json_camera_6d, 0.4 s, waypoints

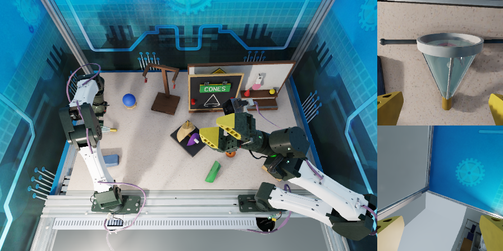R 55 5 498, -89 -26 -37, -44 31 84, 74. L -430 -20 1017, -25 65 72, -13 -76 64, 84. Camera 961, -1 -50 -87
{"right": {"position": [0.055, 0.005, 0.498], "rotation": [0.108, -0.912, 0.395, -0.438, 0.313, 0.843], "gripper": 0.074}, "left": {"position": [-0.430, -0.020, 1.017], "rotation": [-0.960, -0.069, -0.271, -0.127, -0.755, 0.643], "gripper": 0.084}}

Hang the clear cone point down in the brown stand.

{"right": {"position": [0.055, 0.005, 0.498], "rotation": [0.107, -0.912, 0.395, -0.437, 0.314, 0.843], "gripper": 0.075}, "left": {"position": [-0.445, 0.003, 1.054], "rotation": [-0.962, -0.072, -0.262, -0.125, -0.739, 0.662], "gripper": 0.084}}
